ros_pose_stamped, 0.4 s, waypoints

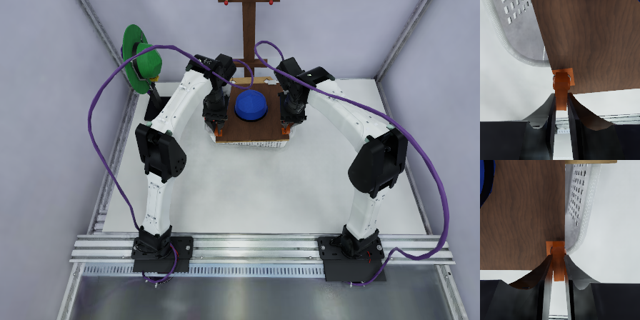R 384 -120 165, 40 1 -91, 2 -100 -1, 12. L 371 125 162, 13 2 -99, -15 -99 -4, 12. Camera -117 18 842, 47 4 -88, 0 -100 -4
right_pose: {position: {x: 0.3838, y: -0.1196, z: 0.1651}, orientation: {x: -0.978, y: -0.009, z: -0.207, w: 0.005}}
right_gripper: {position: 0.0121}
left_pose: {position: {x: 0.3710, y: 0.1251, z: 0.1621}, orientation: {x: -0.995, y: 0.079, z: -0.063, w: 0.014}}
left_gripper: {position: 0.0120}

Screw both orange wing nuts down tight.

right_pose: {position: {x: 0.3838, y: -0.1196, z: 0.1651}, orientation: {x: -0.974, y: 0.086, z: -0.206, w: -0.027}}
right_gripper: {position: 0.0052}
left_pose: {position: {x: 0.3720, y: 0.1166, z: 0.1614}, orientation: {x: -0.993, y: 0.104, z: -0.062, w: 0.002}}
left_gripper: {position: 0.0060}
